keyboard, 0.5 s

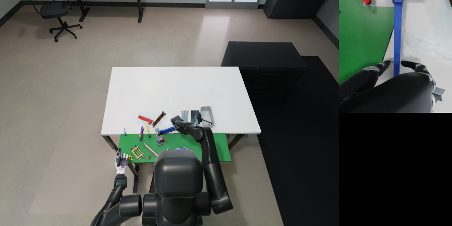R 46 1178 660, 1 100 0, -36 0 93, 20, tips 2 92 166, 2 133 185, -10 96 122, -27 101 119, -48 106 117. L -322 1079 432, 10 -70 71, -32 65 69, 20, tips -4 104 163, -3 145 171, 7 110 114, 24 113 115, 42 111 114. Camera 1249, 1 83 56, 100 -1 0

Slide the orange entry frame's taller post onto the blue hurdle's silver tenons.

R> d1 r9 w1 z6 L> z5
